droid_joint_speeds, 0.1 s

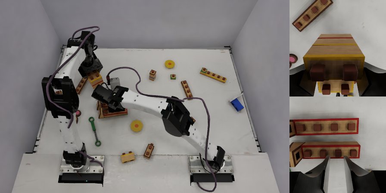R joints 63 139 124 -54 26 54, 268 157 68, 50 9 -86, 17 -99 -1, 26. L joints -4 117 106 -61 -13 -33, 439 294 139, 30 21 -93, 57 -82 0, 64. Camera -167 21 965, 49 -1 -87, 0 -100 1

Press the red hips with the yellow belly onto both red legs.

[0.00, 0.02, -0.06, 0.06, 0.00, -0.01, 0.71, 0.00, 0.00, 0.00, 0.00, 0.00, 0.00, 0.76]
